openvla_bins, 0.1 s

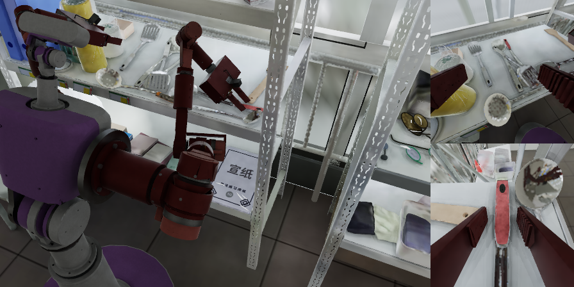R 99 -140 1319, 68 68 28, -39 66 -65, 39. L -360 -367 1289, 55 -4 83, 72 53 -45, 92. Base. Head 0 46. Camera 867, 0 -70 -71

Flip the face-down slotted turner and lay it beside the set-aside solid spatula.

128 128 128 128 128 128 109 128 128 128 128 128 128 255 128 128 128 128 128
